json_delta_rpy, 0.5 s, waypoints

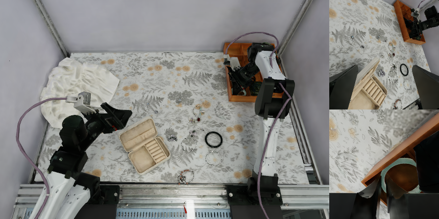R 461 -295 41, 2 44 -90, 63 -70 -33, 8. L 235 188 243, 87 -44 -20, -23 -73 64, 92. Camera -180 10 971, 51 2 -86, 1 -100 -2

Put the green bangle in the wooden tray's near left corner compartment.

{"right": {"position": {"x": 0.9, "y": -0.9, "z": 2.2}, "rotation": {"roll": -0.3, "pitch": -0.5, "yaw": 0.1}, "grip": 0.25}, "left": {"position": {"x": 0.1, "y": 0.2, "z": 0.2}, "rotation": {"roll": 0.0, "pitch": -0.1, "yaw": 0.0}}}
